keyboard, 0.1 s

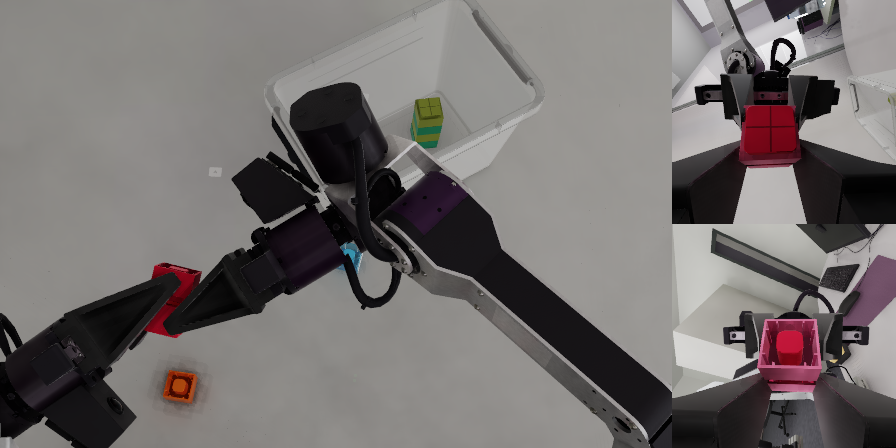R -121 593 177, -86 21 -47, -1 91 42, 31. L -130 581 201, 82 -25 52, 0 90 43, 31. Camera 946, 0 92 40, 100 0 0

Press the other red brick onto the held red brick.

R> d1 w2 i1 x31 L> x31
